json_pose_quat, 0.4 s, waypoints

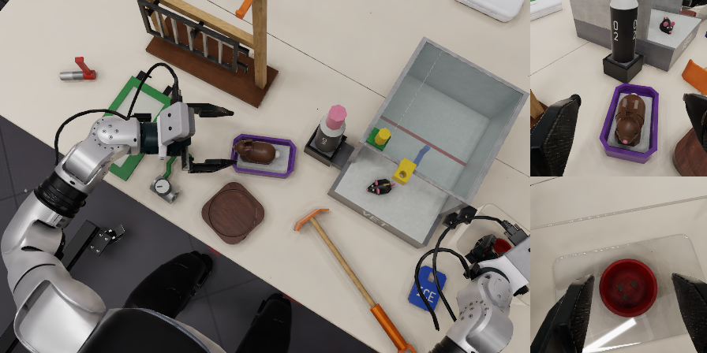R 405 -335 42, 67 -26 -70, -35 -94 1, 59. L 322 142 104, 58 -77 -26, -80 -60 0, 77. Camera 145 -36 849, 20 12 -97, 52 -85 0
{"right": {"position": [0.405, -0.335, 0.042], "rotation": [0.073, 0.907, -0.161, 0.382], "gripper": 0.059}, "left": {"position": [0.322, 0.142, 0.104], "rotation": [0.271, 0.709, -0.354, 0.546], "gripper": 0.077}}

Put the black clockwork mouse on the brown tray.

{"right": {"position": [0.379, -0.329, 0.076], "rotation": [0.074, 0.907, -0.151, 0.386]}, "left": {"position": [0.323, 0.142, 0.104], "rotation": [0.270, 0.709, -0.354, 0.546], "gripper": 0.076}}
